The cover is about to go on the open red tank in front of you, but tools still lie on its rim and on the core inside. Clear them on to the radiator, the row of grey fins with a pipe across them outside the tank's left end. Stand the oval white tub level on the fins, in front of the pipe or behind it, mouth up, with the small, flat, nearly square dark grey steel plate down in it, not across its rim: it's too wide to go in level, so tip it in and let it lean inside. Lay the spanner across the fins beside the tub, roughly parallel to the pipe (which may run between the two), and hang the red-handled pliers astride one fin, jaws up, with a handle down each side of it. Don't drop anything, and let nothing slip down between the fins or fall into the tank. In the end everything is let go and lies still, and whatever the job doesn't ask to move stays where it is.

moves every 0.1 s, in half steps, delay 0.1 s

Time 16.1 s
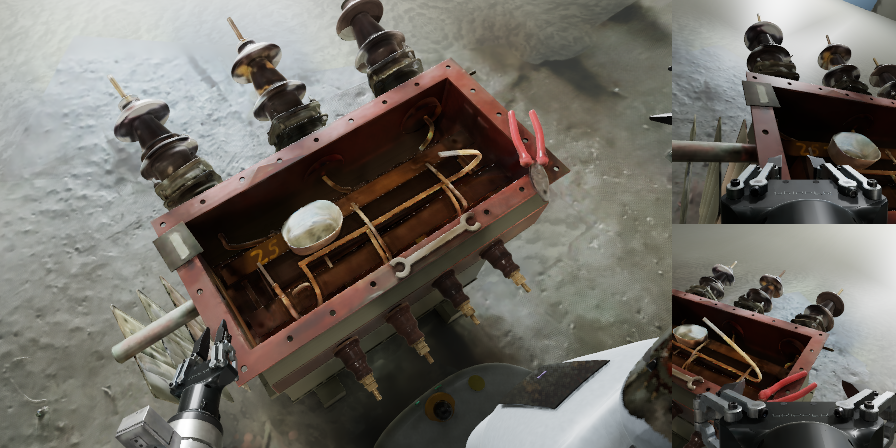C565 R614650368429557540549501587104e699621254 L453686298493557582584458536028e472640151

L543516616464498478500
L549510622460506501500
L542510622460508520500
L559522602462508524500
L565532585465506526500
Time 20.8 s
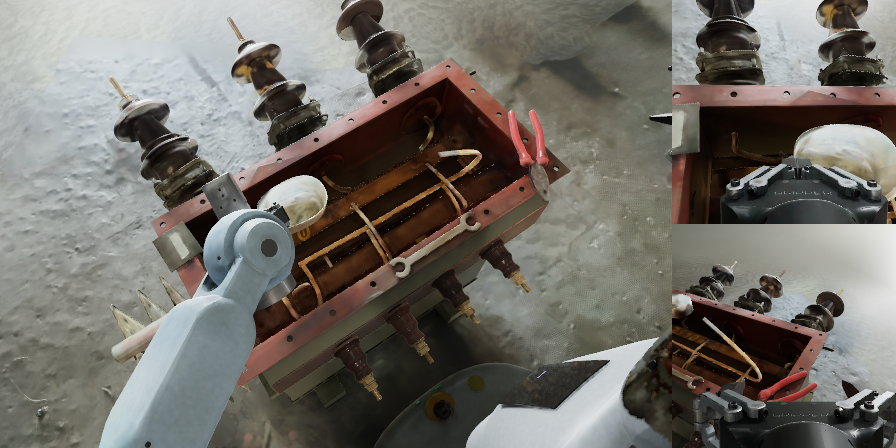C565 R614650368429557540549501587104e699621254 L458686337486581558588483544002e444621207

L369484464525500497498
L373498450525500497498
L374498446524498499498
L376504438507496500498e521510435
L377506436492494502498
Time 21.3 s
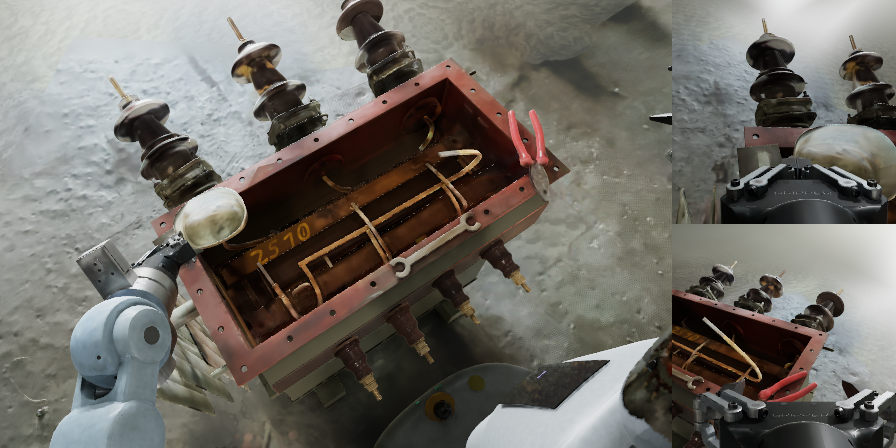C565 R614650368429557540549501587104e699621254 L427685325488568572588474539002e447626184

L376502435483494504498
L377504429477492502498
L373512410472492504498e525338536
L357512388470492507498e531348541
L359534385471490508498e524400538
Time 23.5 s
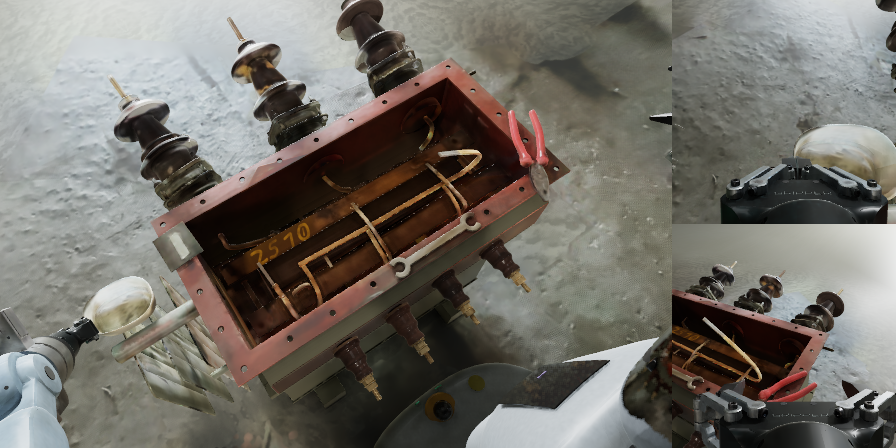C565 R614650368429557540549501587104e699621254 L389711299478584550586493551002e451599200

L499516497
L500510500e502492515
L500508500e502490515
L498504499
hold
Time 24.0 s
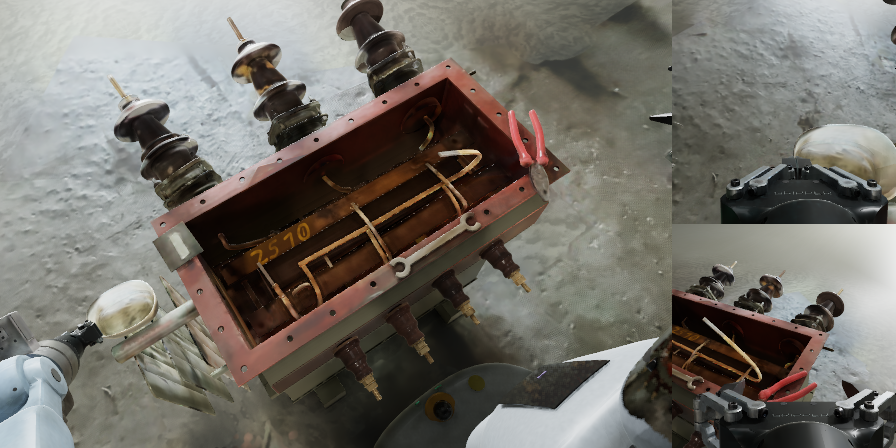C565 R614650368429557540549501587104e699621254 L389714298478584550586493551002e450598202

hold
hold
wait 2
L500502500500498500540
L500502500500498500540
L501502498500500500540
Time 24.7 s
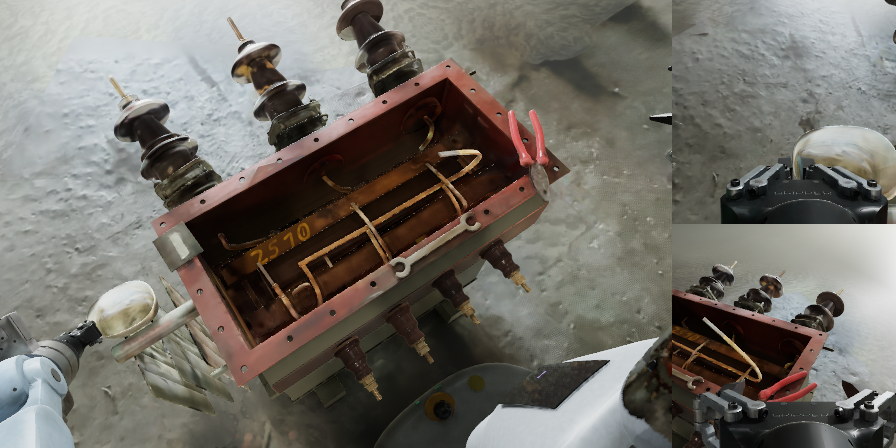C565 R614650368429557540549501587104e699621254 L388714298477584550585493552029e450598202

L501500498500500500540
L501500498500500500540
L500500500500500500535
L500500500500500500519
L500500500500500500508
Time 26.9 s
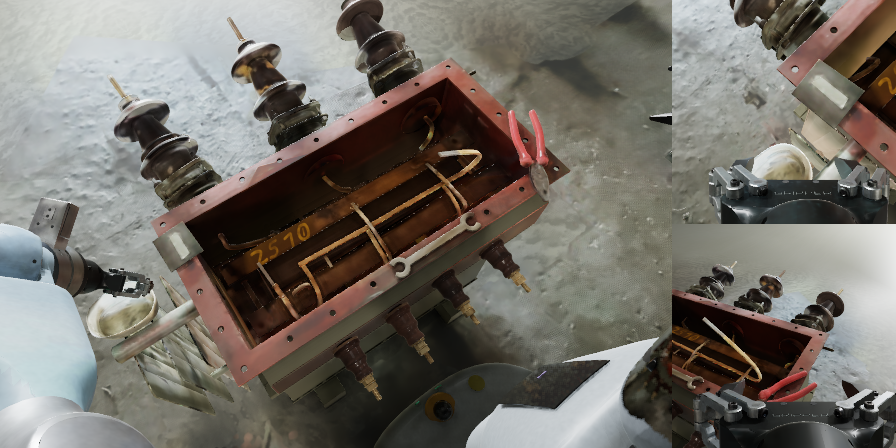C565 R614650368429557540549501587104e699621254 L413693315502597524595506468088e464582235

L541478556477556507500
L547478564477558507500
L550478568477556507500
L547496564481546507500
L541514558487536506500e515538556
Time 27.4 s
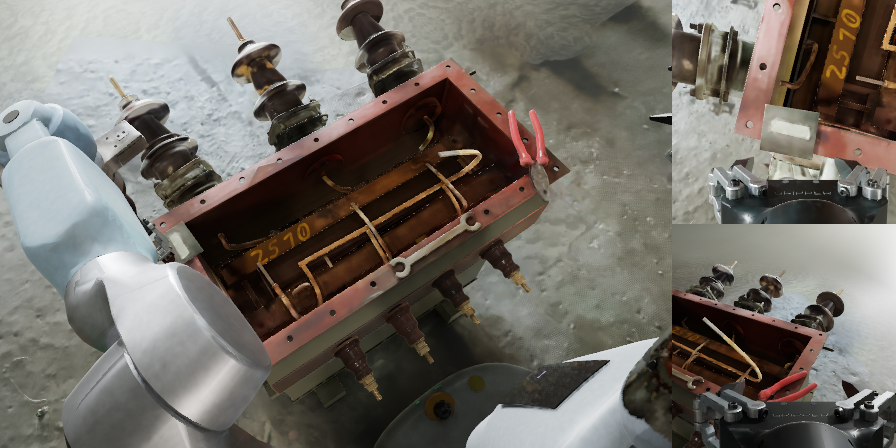C565 R614650368429557540549501587104e699621254 L425688329503600502568500426088e472586256

L524532529492520502500e492532524
L513540513
L502524501
L502508497
hold
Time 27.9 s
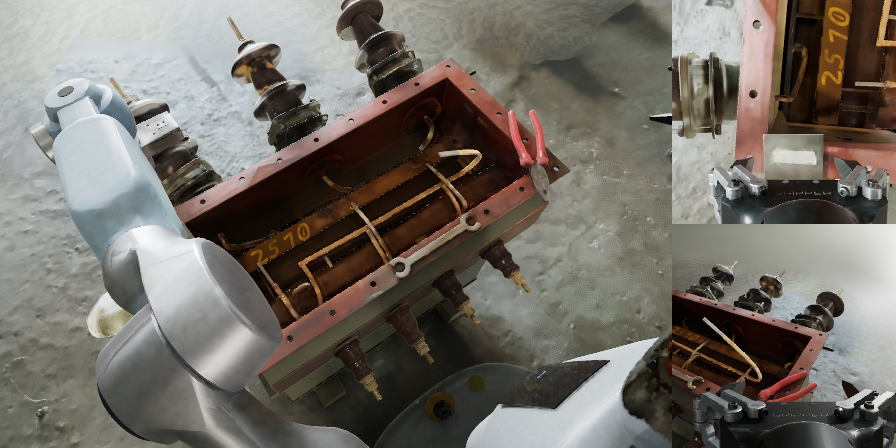C565 R614650368429557540549501587104e699621254 L428694332502600498561497421088e472591262

hold
L503514502
L506528506
L508536503
L507536500
L504526500e484514492
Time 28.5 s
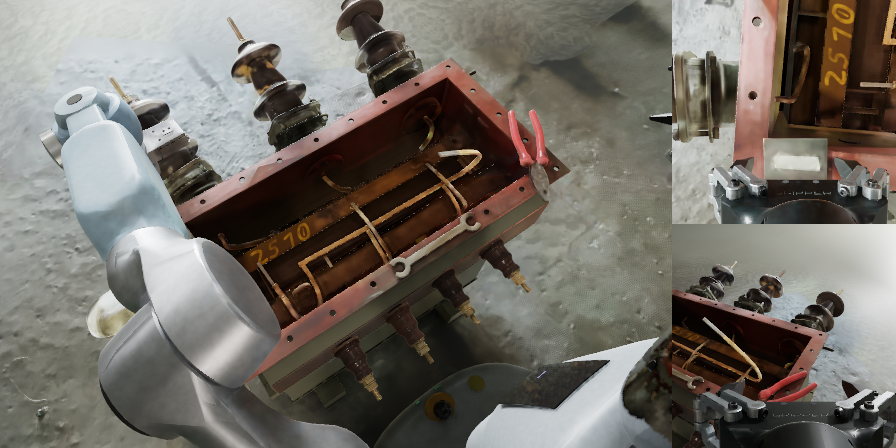C565 R614650368429557540549501587104e699621254 L428700333501600498561498421088e471593263

L506518499e481512488
L506510501
L505504503
hold
hold
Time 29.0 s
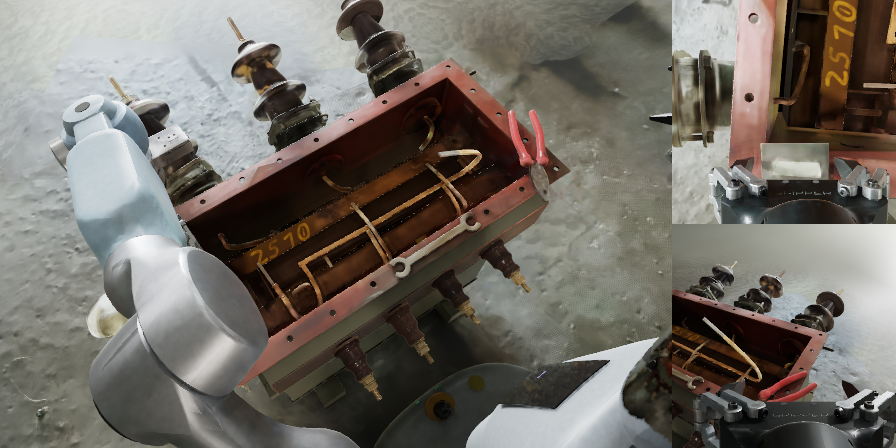C565 R614650368429557540549501587104e699621254 L429702333502600498561498421088e469595262

L500500500500498500460
L500500500500498500460
L502500501500500500460
L503502499500500500460
L503502499500500500460
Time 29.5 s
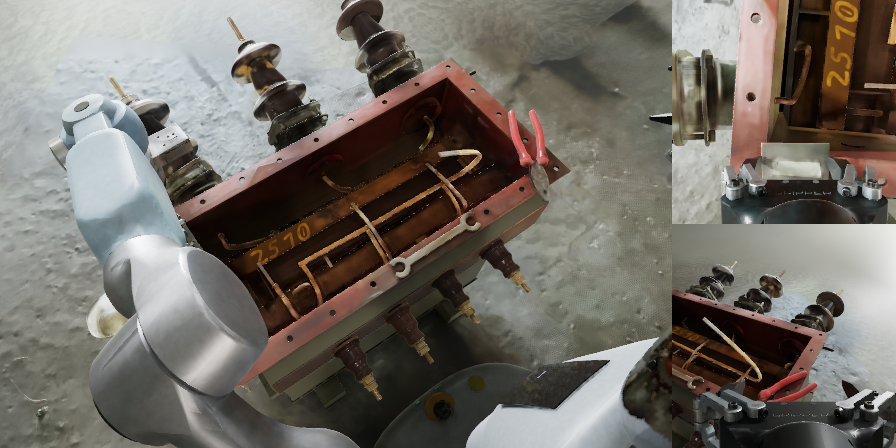C565 R614650368429557540549501587104e699621254 L429702333501600498561498421072e469594262

L503502499500500500460
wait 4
L500484500
L500468500
L486450496507488500490
L475440491515474502490
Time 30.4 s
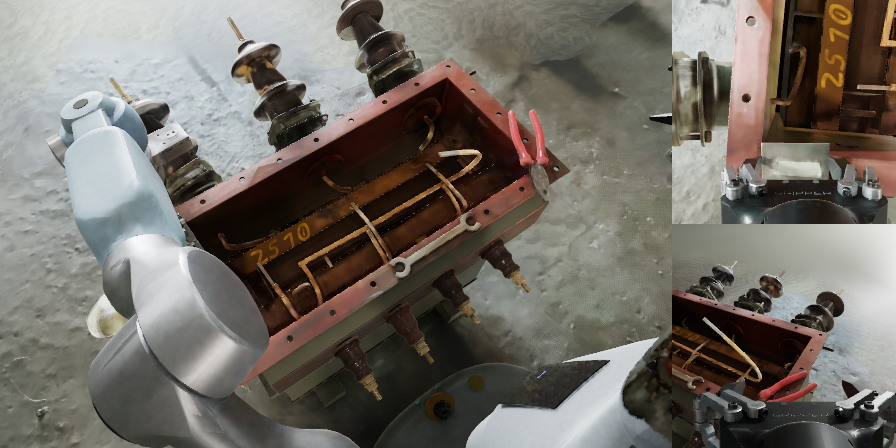C565 R614650368429557540549501587104e699621254 L430698333503600499564498423072e468592257

L457454474522456502490
L454472464527446498490e457470391
L454486457528444496490e455482383
L464488466528446496490
L469490467527446498490
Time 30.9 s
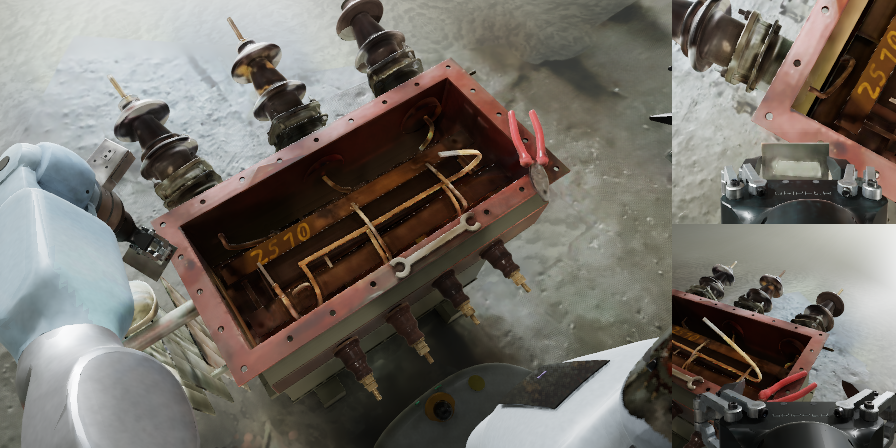C565 R614650368429557540549501587104e699621254 L418692325498597523592511462072e461586235

L466492467528446496490
L467496466528446496490e488496408
L465494469528446496490e497494418
L460498461526446500490
L459502460527444498490
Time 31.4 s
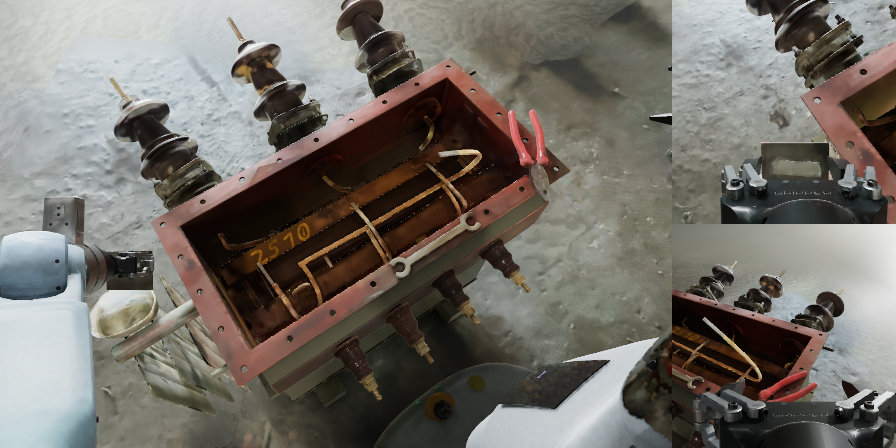C565 R614650368429557540549501587104e699621254 L407691317482588543598512516072e457586212

L465506462525448497490e499508436
L461508464525450497490e503504453
L465522469519462500490
L477538476514472499490
L490538489507486500490
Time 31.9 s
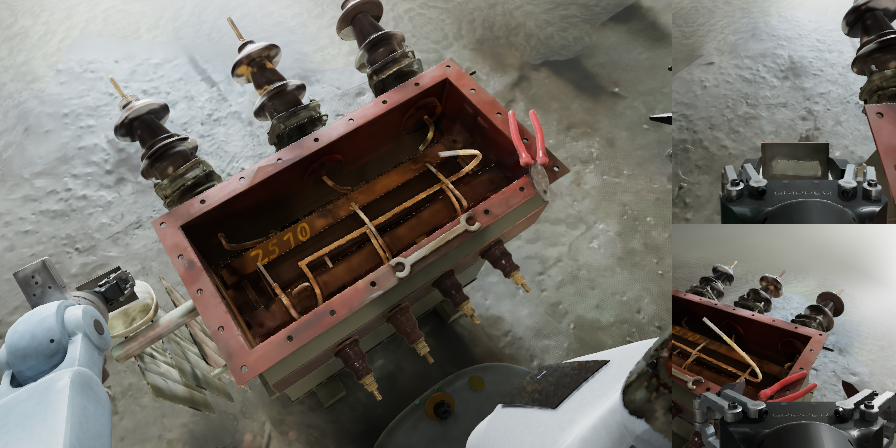C565 R614650368429557540549501587104e699621254 L399696309466580550584502555072e455590200

L496536495
L493516500
L493500500
L492492502
L492492502
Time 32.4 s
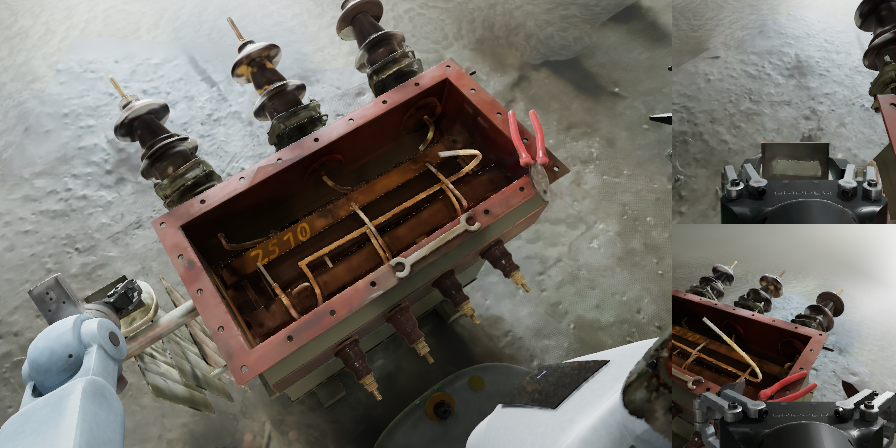C565 R614650368429557540549501587104e699621254 L400701308466580549583501556072e454593200

L492492502
L491492504
L493492503
L496494502
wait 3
L498504499498500499490
L498510499497502498490
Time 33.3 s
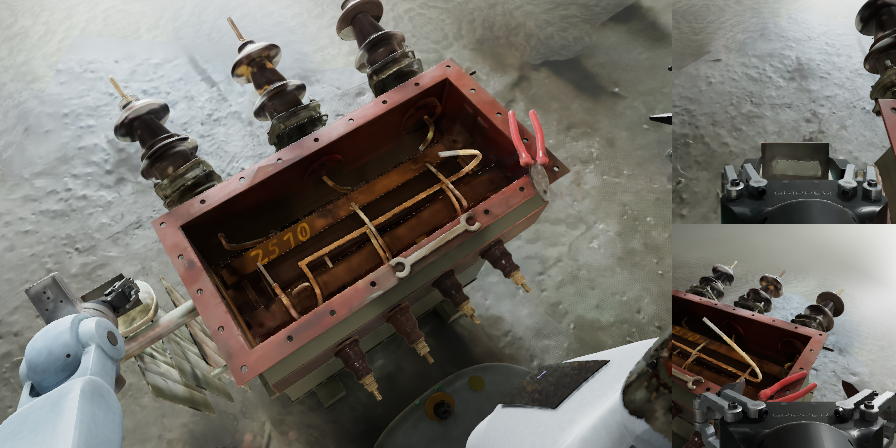C565 R614650368429557540549501587104e699621254 L398700308465579550583502556072e453593200

L501528498
L501542498
L502546497
L504540498
L503532499
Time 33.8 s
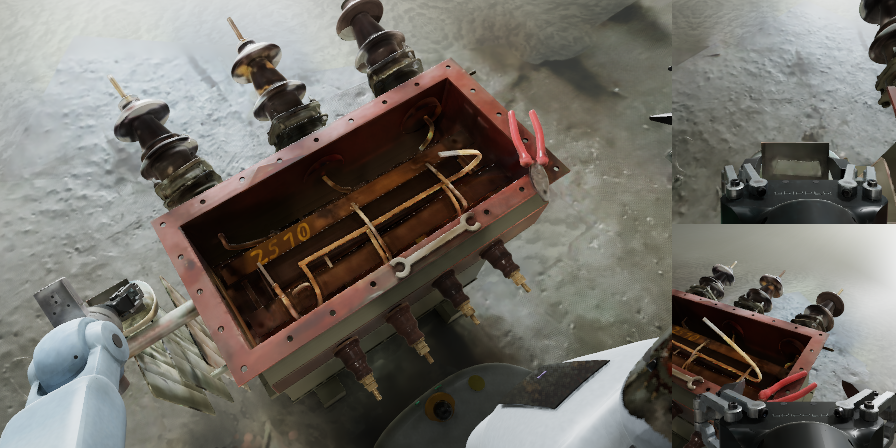C565 R614650368429557540549501587104e699621254 L398708308466580549583502555072e452595203

L503528499
L501522498
L503516499
L502512501
L502510501
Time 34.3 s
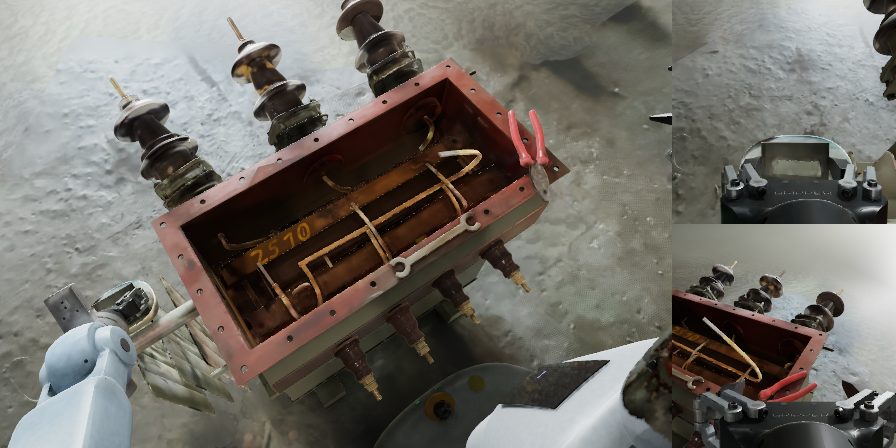C565 R614650368429557540549501587104e699621254 L398713308466580549583502555072e451597204

L502506501
L503504499
L503504499
L503504499
L503504499
L503504499
L503504499
L503504499
L503504499
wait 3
L501502498501500498514
L501502498501500498508
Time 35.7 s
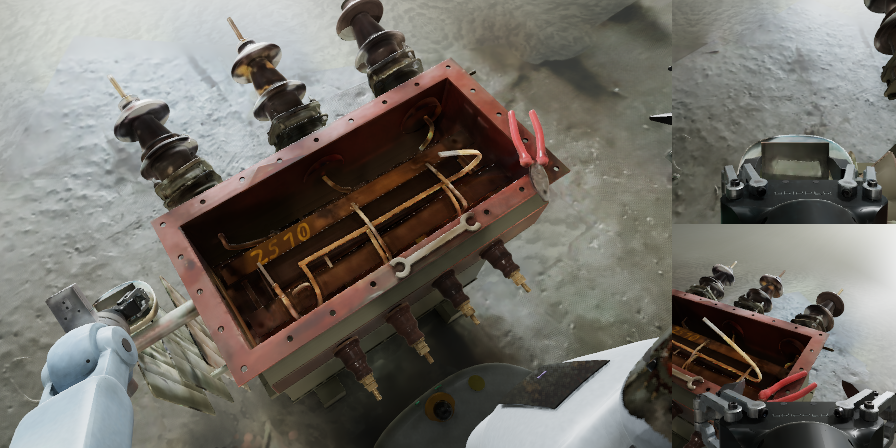C565 R614650368429557540549501587104e699621254 L399714309466580549583501555072e450598205

L499500497500500500506
hold
L497498498
L496496500
L497484501
L499470502
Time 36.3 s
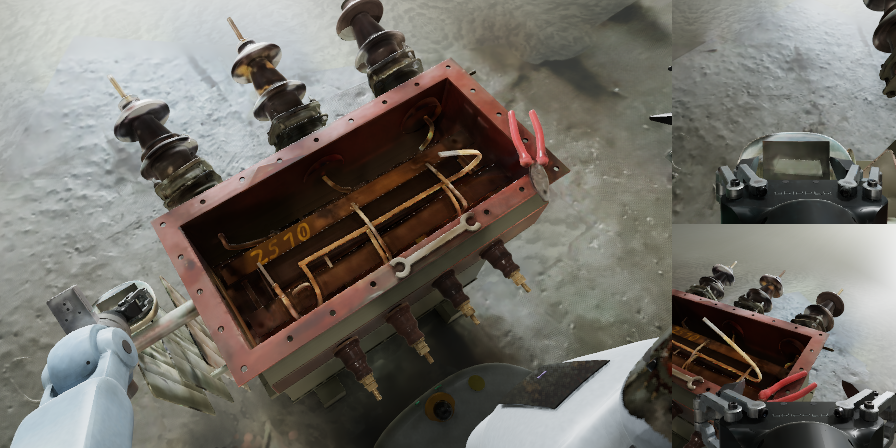C565 R614650368429557540549501587104e699621254 L399713308466581549583501555079e451597204

L502446504500502500500
L505430503500504500500
L537422528499514502500
L570428546497524501500
L603446561494532501500
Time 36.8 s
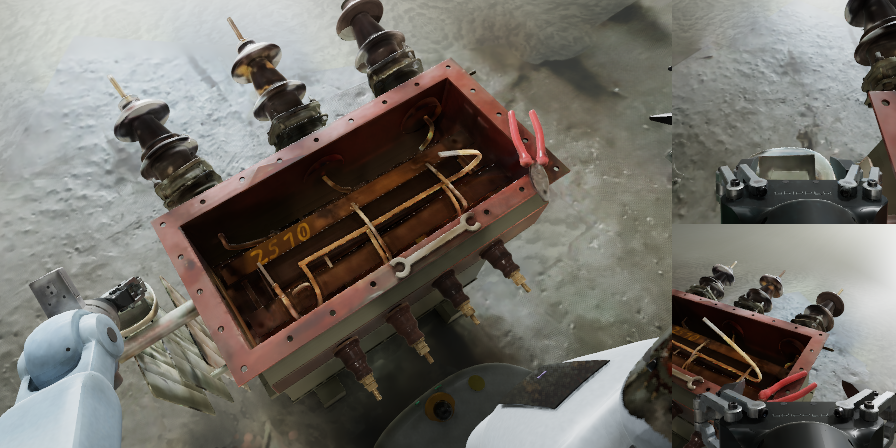C565 R614650368429557540549501587104e699621254 L406698312471582550588502547079e455591202

L613464565494536501500
L627478557493540500500
L629480547493540500500
L633480540492544502500e533454542
L634480534490546501500e537450546
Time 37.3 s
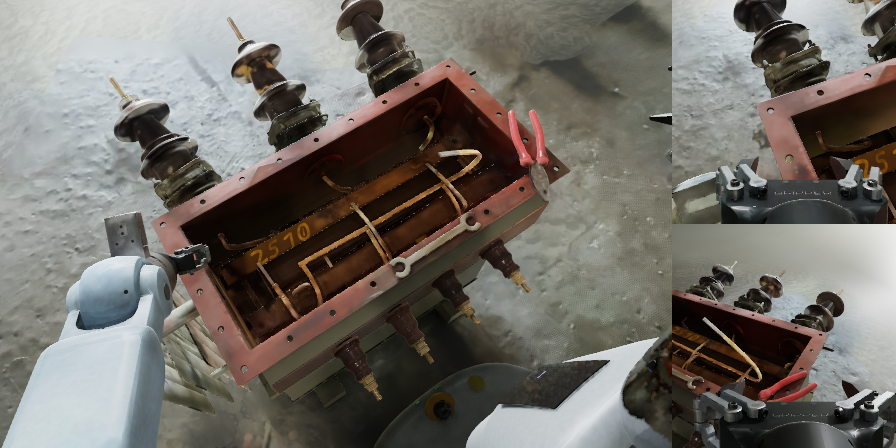C565 R614650368429557540549501587104e699621254 L437691325489585552599505513079e460582210

L631480527490546501500
L631482524492548502500
L635482522492548502500
L637482519490548501500e549458554
L637482514490548501500e556456558
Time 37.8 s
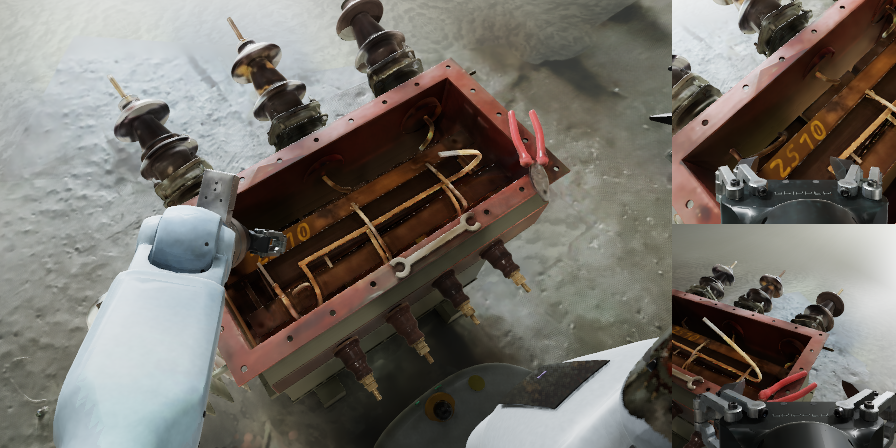C565 R614650368429557540549501587104e699621254 L472687331510589544595504470079e469573220

L631482513492548502500
L634484508493546500500
L636484504493544500500
L637486495492542502500e552476546
L637488488493542500500e551478543
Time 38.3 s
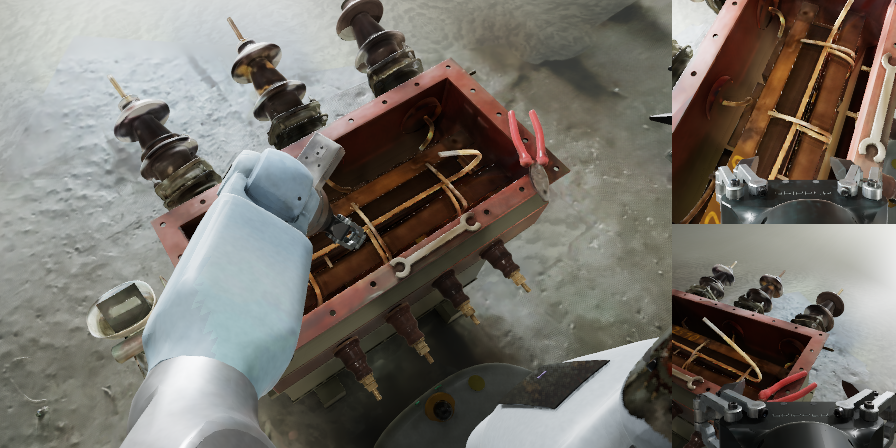C565 R614650368429557540549501587104e699621254 L505683332524592530576501435079e480566233

L636492481494538501500
L634498477494534501500
L612522482494528501500
L582542492496520500500e500522554
L548548499497510498500e481532547
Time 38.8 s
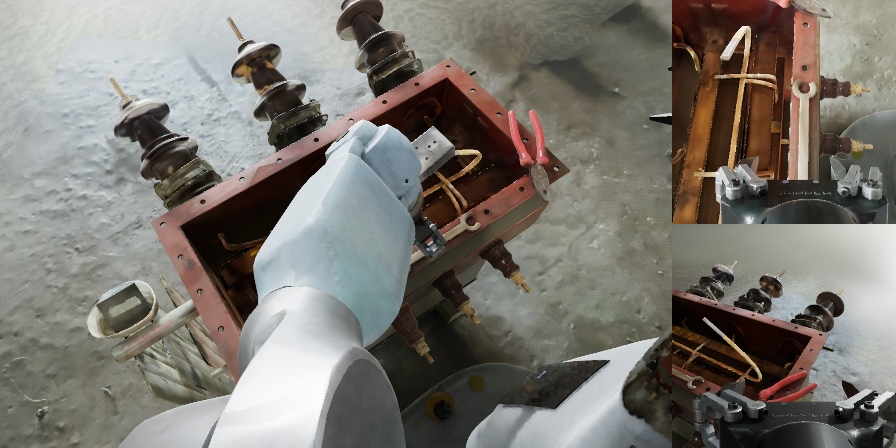C565 R614650368429557540549501587104e699621254 L534686328529594519556499417079e489564242

L528544501
L511526502
L508508498
L504500500
hold
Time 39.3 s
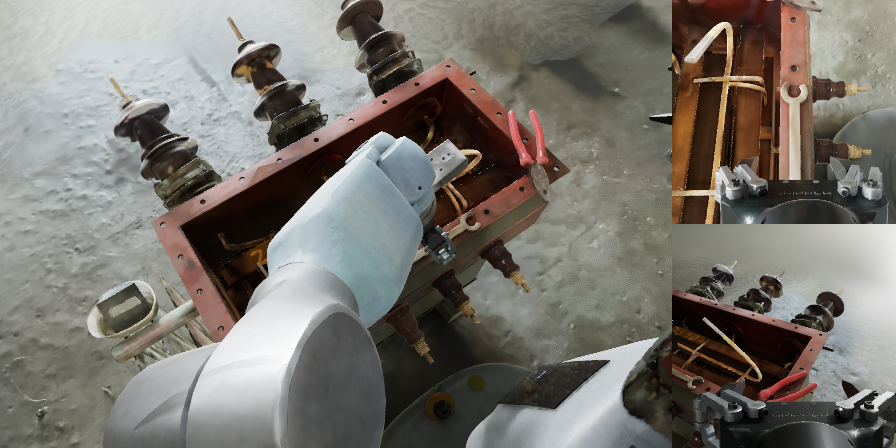C565 R614650368429557540549501587104e699621254 L537691328530594517554498416079e487567248

hold
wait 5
L503512502500500500473
L509524505500500500473
L511530502500500500481
L510526504500498500494e481524519
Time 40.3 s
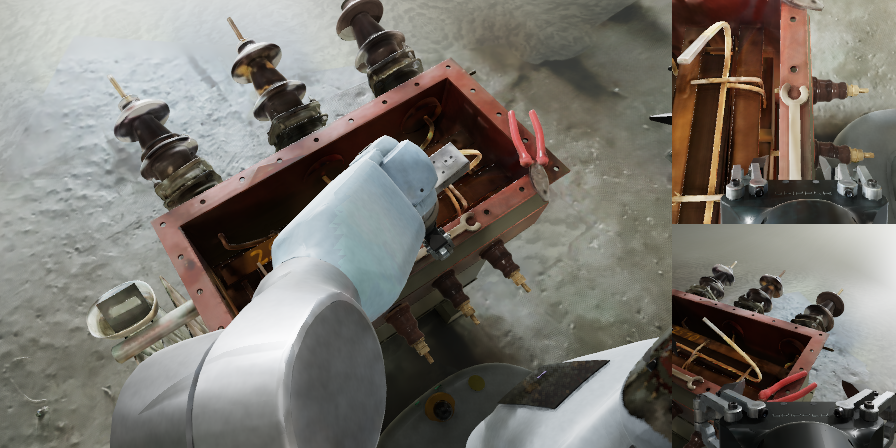C565 R614650368429557540549501587104e699621254 L539695330530594518555498416053e487569251

L507520500e477522514
L506514499
L500506500
hold
hold
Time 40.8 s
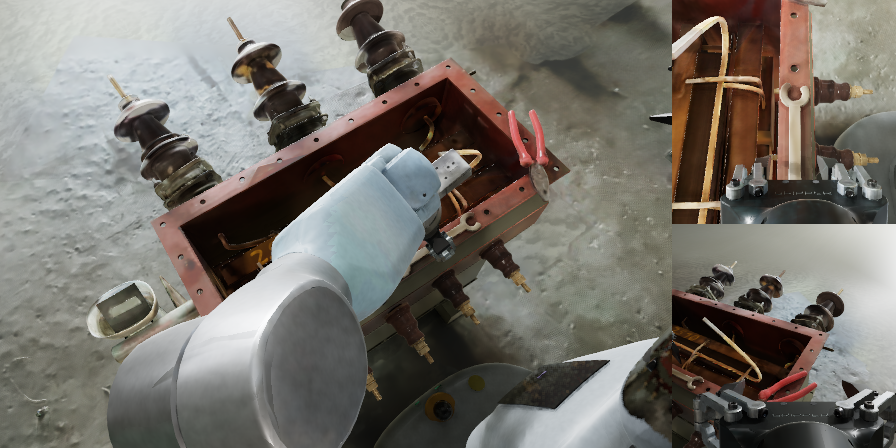C565 R614650368429557540549501587104e699621254 L540698330530594518555498417052e485572253

hold
L498502499499500502460
L498500499499500502460
L500500500500500500460
L499500502500500500469
L500500500500500500469
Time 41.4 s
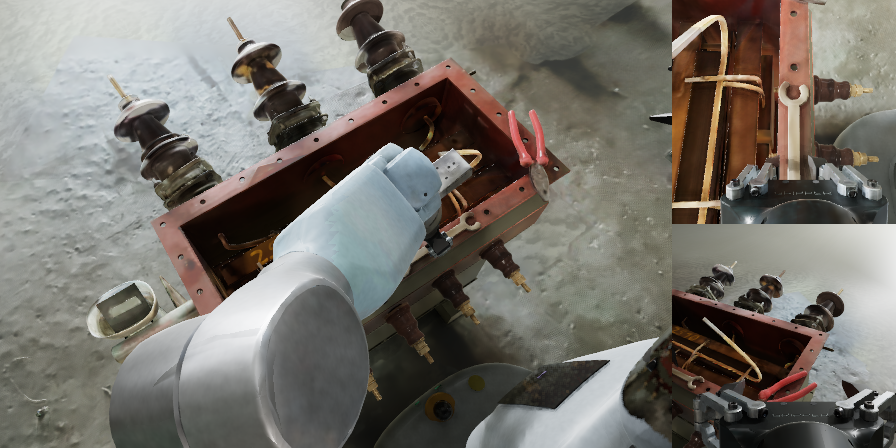C565 R614650368429557540549501587104e699621255 L540698330530594517555498417032e485572253

L500500500500500500469
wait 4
R483502516503498499470 L500482500
R467506531506494499470 L498466499
R450508542517480496478 L476446492
R448510550529470492494 L455438482502502497490
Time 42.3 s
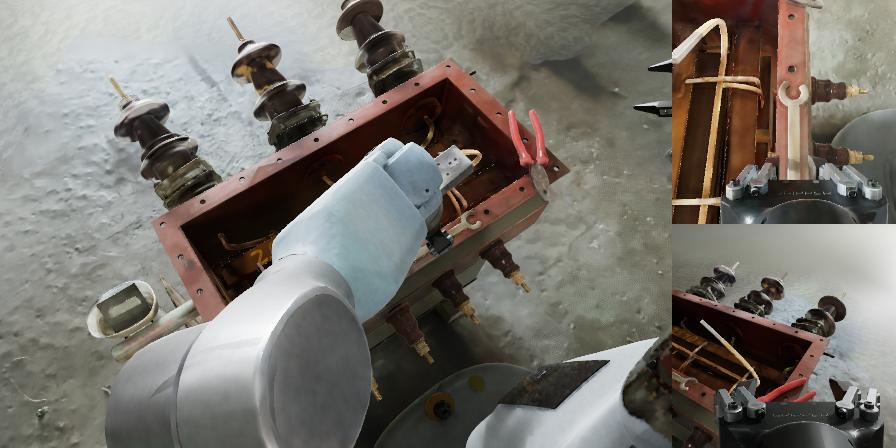C565 R608650374427556539543494590075e700623264 L539693328530594517554497416032e483571248

R446512549533464488500 L415454462501504494490
R450510547534462486500e504542601 L389474443500504493490
R454510544533464481500e498548602 L376492435498502492490
R455504543536464480500 L378496434499506490490
R456506536534464476500 L377502436500506488490
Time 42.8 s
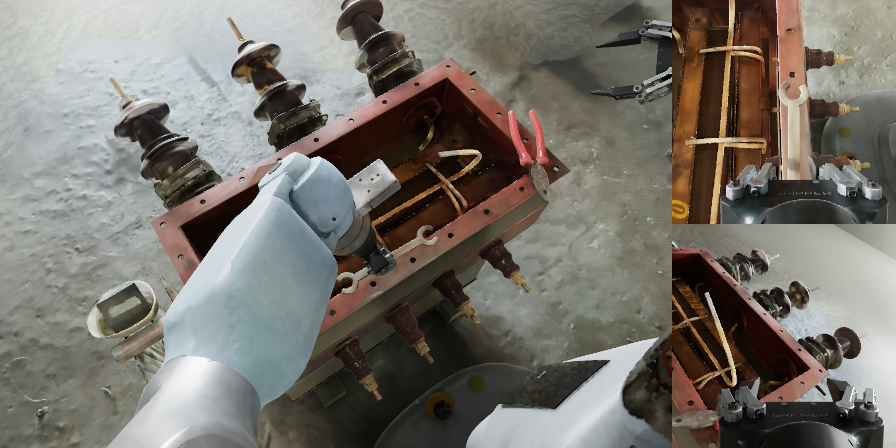C565 R595654385424557531507459591075e700629288 L512687314537592514549494413032e471572228

R459512536531466472500 L375502439500504488490
R457516532529464468500e470526602 L374504441497504489490
R459520529525464466500e464530605 L373504443500506488490e449556438
R456516525523466467500 L371506446501504491490e452560440
R460520522520466463500 L371508446501502491490
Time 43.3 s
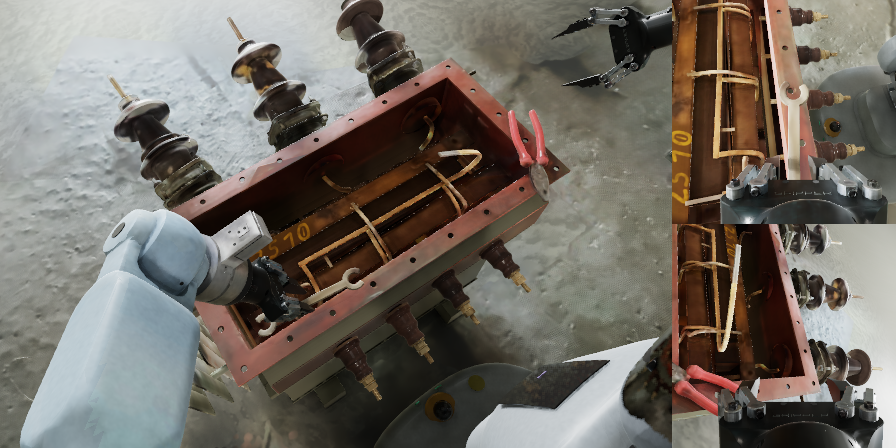C565 R585660393435572524464443574075e692633312 L480688297547588510542488410032e460582211

R462528512517464461500 L372508449503496502490
R464534506514464462500 L366512448504490509490
R477536491513464461500 L372508449504490509490
R488536478513464461500 L368510451504490512490
R502530466511462460500 L367514453503490511490
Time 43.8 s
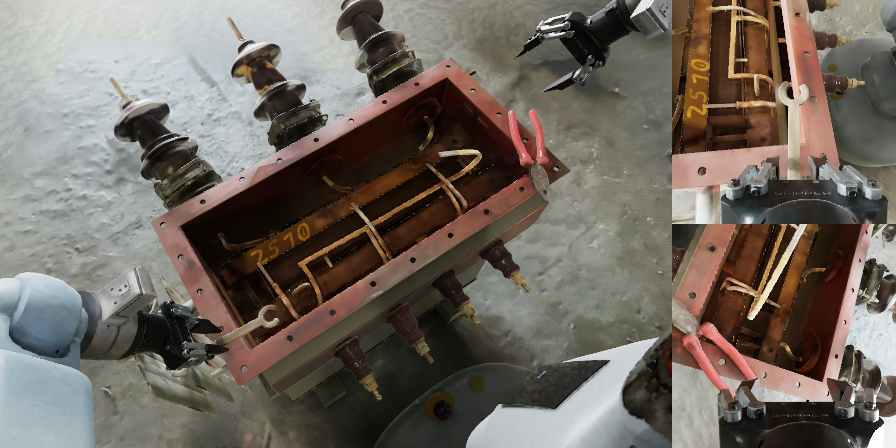C565 R579669393459590517424456548075e680632332 L447692284541590514546493412032e455591200

R509528454509460459500 L367514453503490511490
R528526447509456454500e488396500 L364520458503490511490
R541530438511450448500e486370489 L363524463501490510490
R551538437509450447500e482380487 L413538507501492510490
R558544440509450447500e481390486 L464552551502494508490
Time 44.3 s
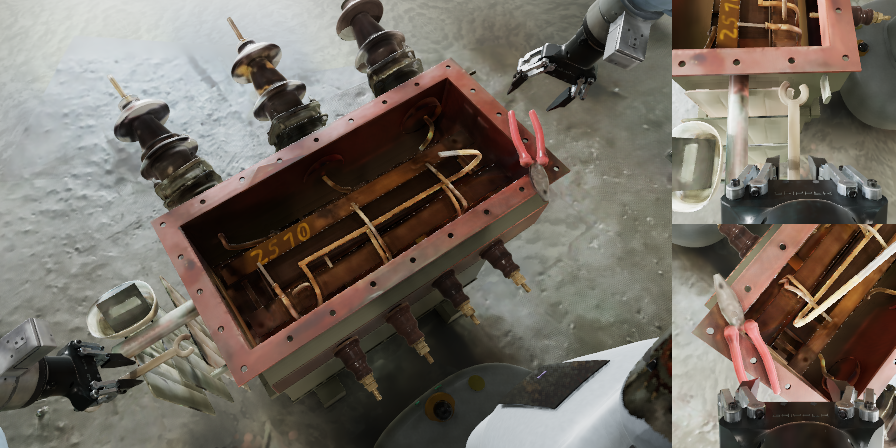C565 R581676382483598513403481518075e674620335 L416698276531593519554500416032e451597201

R548552457506462459500e483426489 L506562551501498503490
R526554474503476476500 L512572526499498502490e491512537
R511548490500490488500 L509560505e494510522
R502542497e491480499 L507544500
R500524500e495480497 L502520501
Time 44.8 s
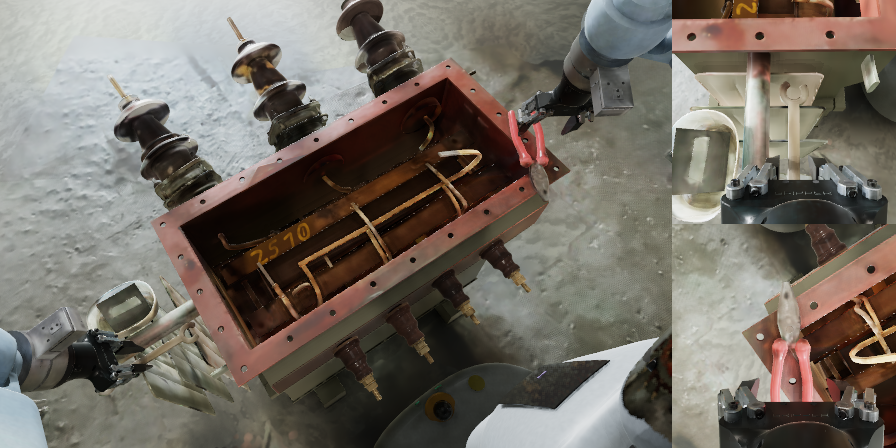C565 R587689376501599514400501498075e671608334 L417713283528594520555501416032e449600209

R503504499 L502506501
L501498503
L501496503
L501496503
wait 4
R500508500 L500504500499500502490
R500516500 L499510502498500503490
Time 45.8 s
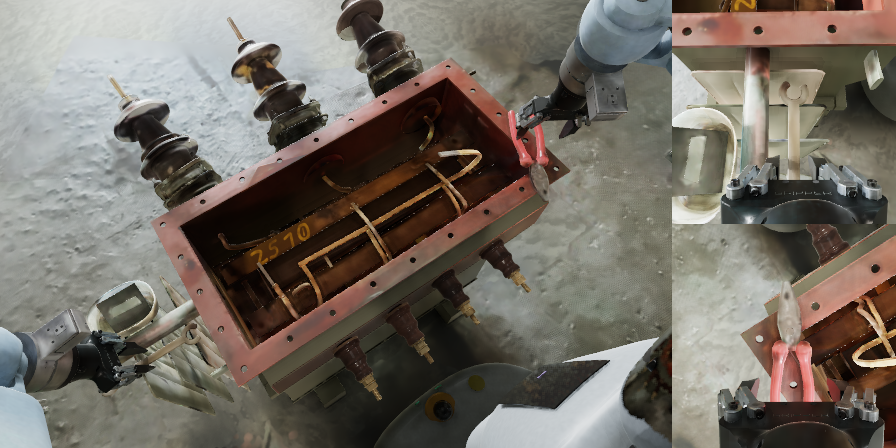C565 R588689377501599514400501498075e670605334 L417713284528594520554501416032e449601210

R501524498499500497500 L500516500
R501526498e483464497 L499520497496500502490
R503526499e479456496 L500524496
R506522501500500496500 L501524498
R503522502 L500522496
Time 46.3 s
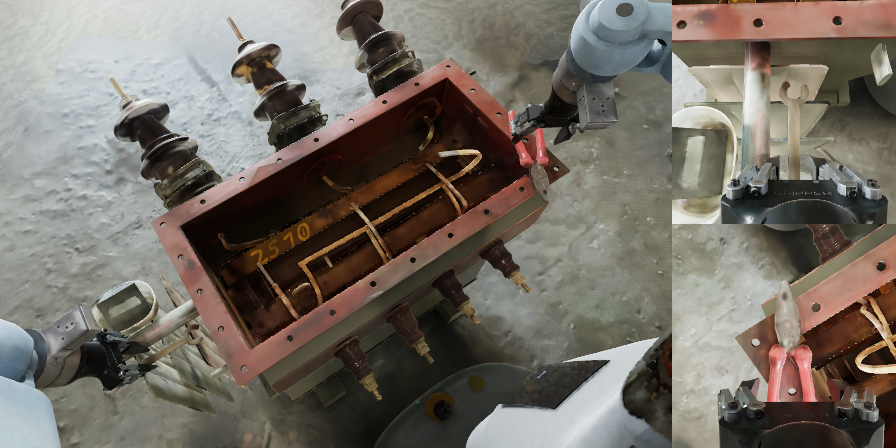C565 R588695377503599514400503498075e667600334 L417717284526595518554501416032e449601212

R502520501 L499518497
R503518502e489482498 L498512499
R502514501e489476495 L498508499
R503508502 L500506500
R502508501 L500506500
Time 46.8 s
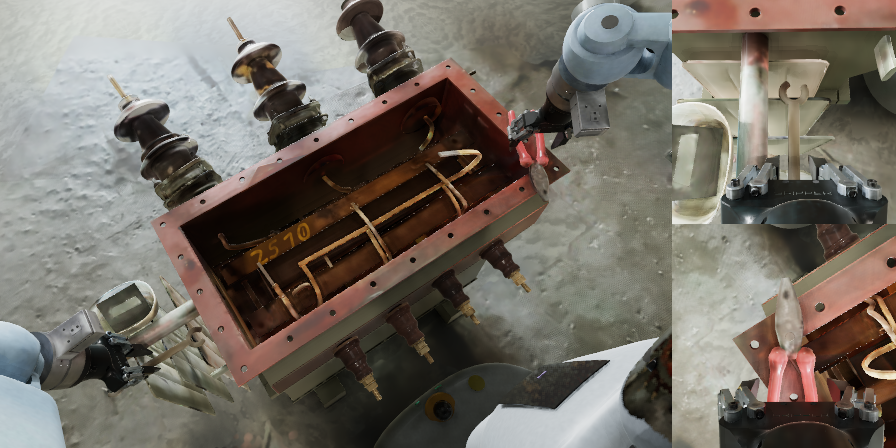C565 R588699377503599514400504498075e665597334 L417720284526595518554501416032e448602212

R502504501 L499506497
Re497492498 L499504497
Re497492498 L499504497
L499504497
L499504497
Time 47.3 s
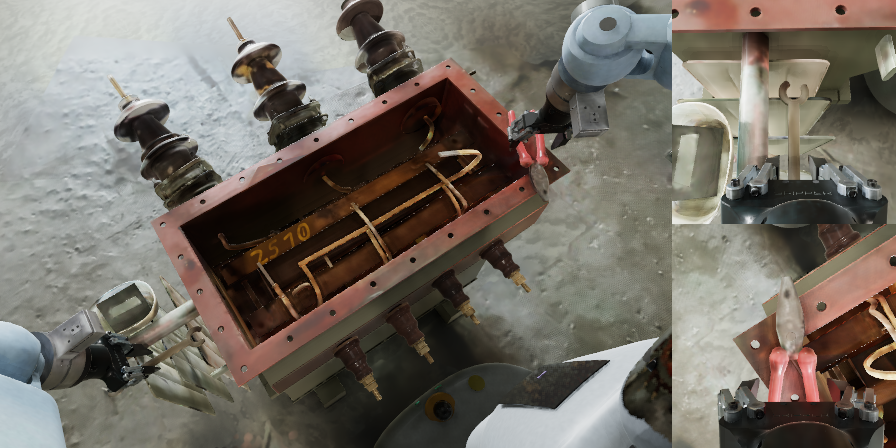C565 R588699377503599514400504498075e664596334 L417720284526595518554501416032e448602212

L501504498
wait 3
R500500500500500500460 L500502500500498500514
R500500500500500500460 L500502500500498500508
R500500500500500500460 L501502498500500500506
R500500500500500500460
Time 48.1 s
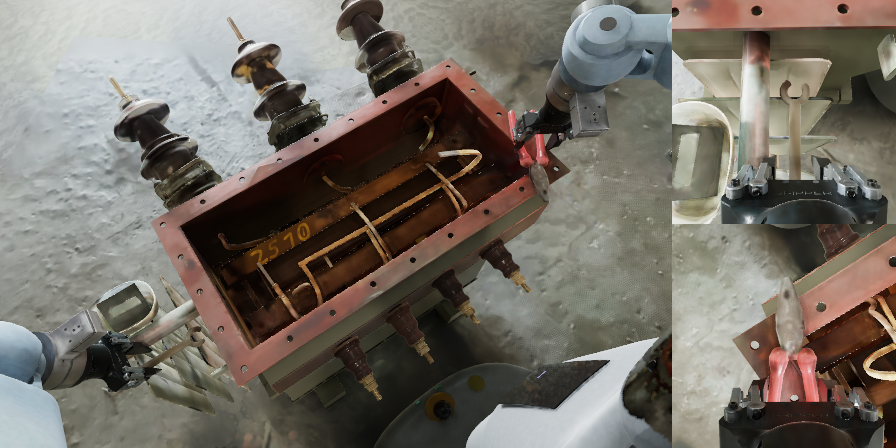C565 R588699377503599514400504498055e664596334 L417720284526595518555501416039e448602212

R500500500500500500460
R500500500500500500460
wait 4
R500484500 L497490498
R500468500 L495480497
R497436505501504503490 L494468501503498499500
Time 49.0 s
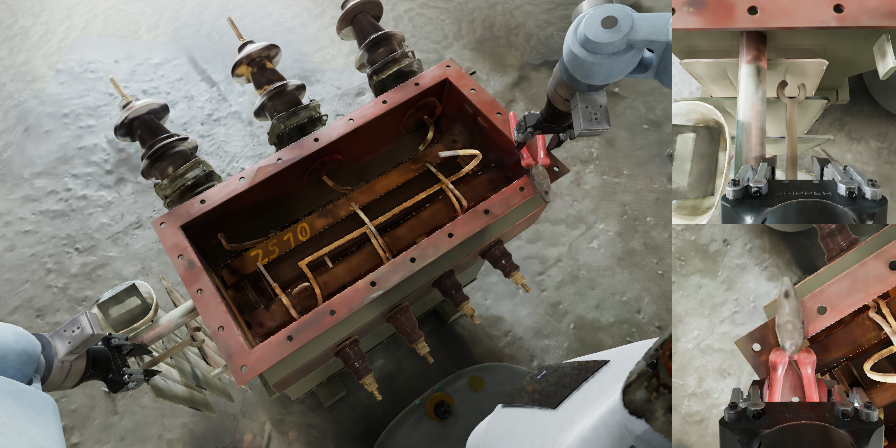C565 R588697376504599513400504498055e664594333 L417719283527595518554500416039e448601211

R494412506500508507490e507466469 L496462502
R467394519499514513490e486446470 L502456504504496498500
R448386527497520517490 L512450507505496496500
R417406536496524518490 L532446517509492494500
R394428538494526522490e424450512 L551442527512488491500
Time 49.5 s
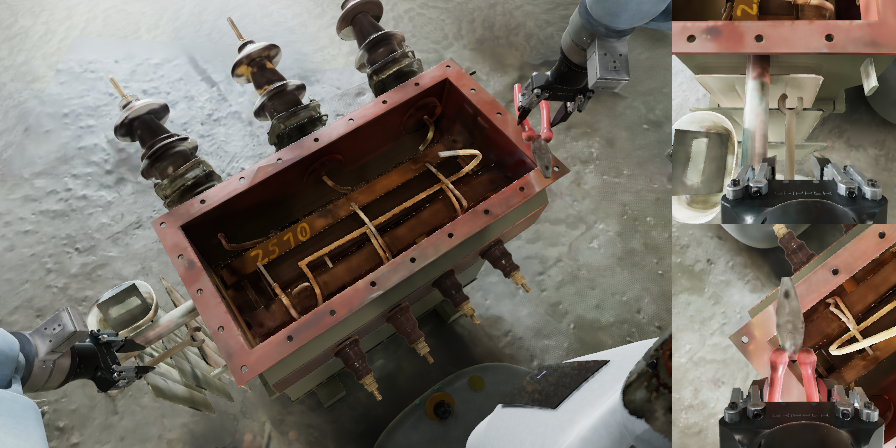C565 R578674378494600507401493512055e659585329 L420708284529593523558502418039e450599205

R382454516488524523490e424460517 L566444534515488488500
R380462501488526523490 L570444536517486484500
R377470478483522524490 L572446535518486485500
R378474465480520525490 L574446536518484485500
R384480456474516524490 L580446538520484482500e508528430
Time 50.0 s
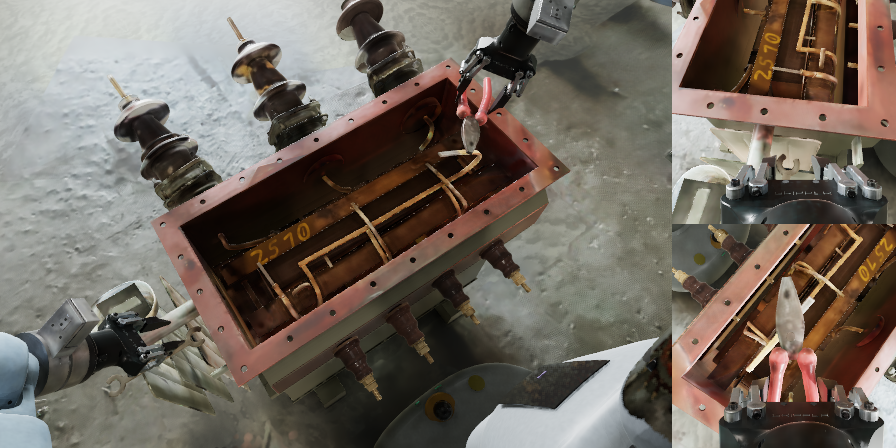C565 R547665374473596495409476535055e643579334 L437694293536584540569505428039e453599191

R383482449469512523490 L578446537520484482500e506540429
R385490446465508518490 L579446539520484482500
R389494441464502513490e434532546 L581444540522484483500
R393500434463498507490e423536549 L580448538519484484500
R394506428461496506490 L581450536519486484500
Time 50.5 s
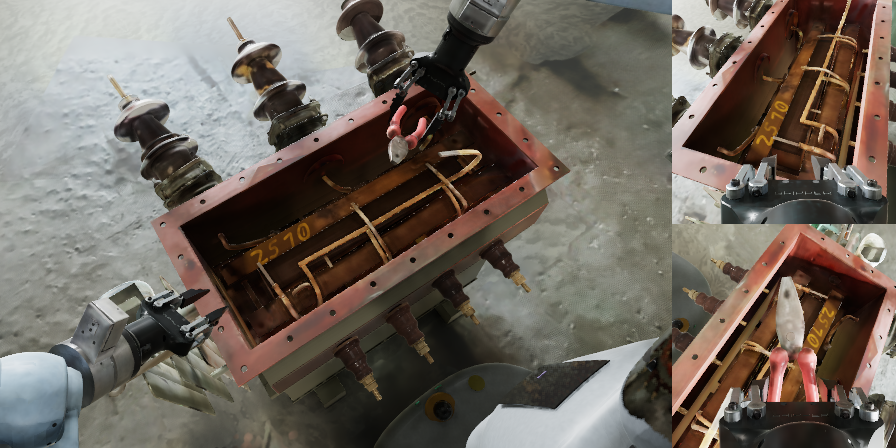C565 R518663357460585467415478547055e628583342 L456681303540569560581505441039e455608175

R402516423463494503490 L581448536519486484500e505562454
R408524420465494500490 L582450534518486483500e504566460
R414532414468494499490 L574452532515490488500
R419538410469494497490 L566458527512492491500
R433534421474494496490 L552464523510494495500
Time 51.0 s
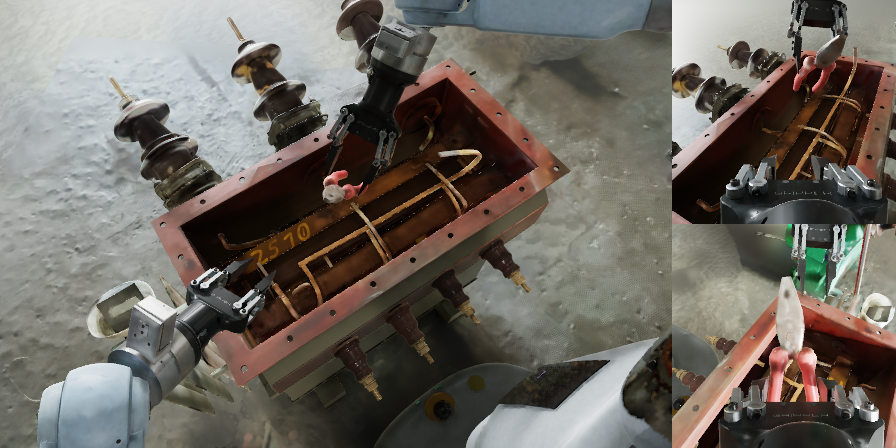C565 R495671334463571440412494547055e606592349 L473669312539554574588502452039e456619167

R443530432480496497490 L547472519508496495500
R457516455488498500490 L535478515505496496500
R469510467491498499490 L530484509502498497500
R481500486e491518506 L516492505
R492498497e503512507 L503498502
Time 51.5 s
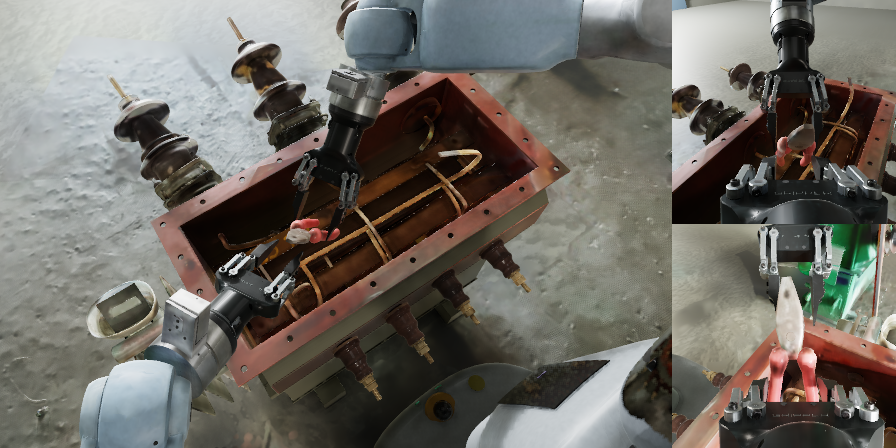C565 R486676322467565432410501544055e595599351 L482664315539550578589501455039e456621166

R496494502
R498492503
R497494501
R497494501
R499496502
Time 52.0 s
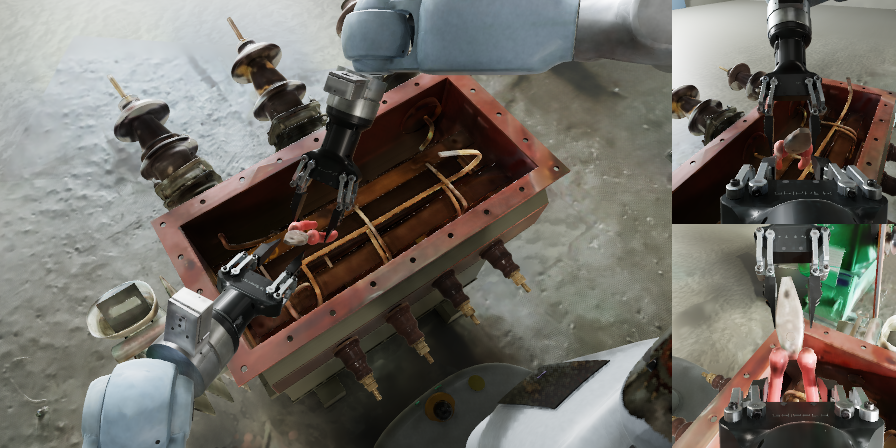C565 R486676322466565431411501545055e594600352 L482664315539550578589501455039e456620166

hold
hold
hold
hold
L498502496503502499530
L496502495506504499530
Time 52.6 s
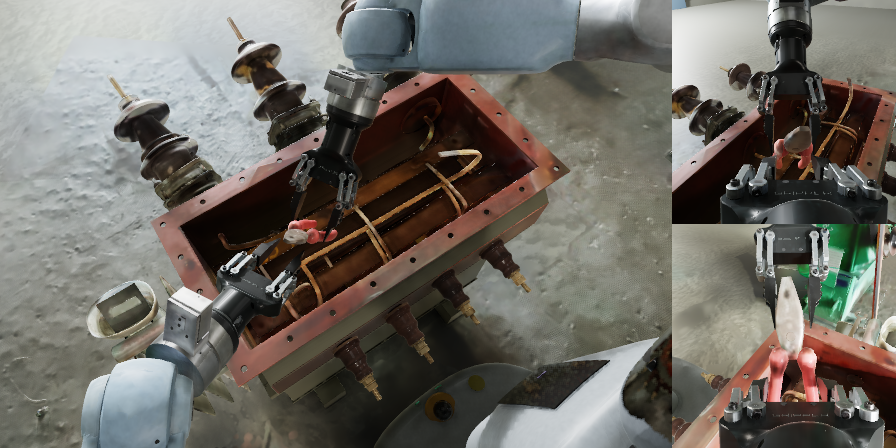C565 R486676323466564431411501545055e594600352 L482664315539549578589502454048e456619167

L501508506504502498521
L507514519501500498506
L515522526
L518524528
L516522524
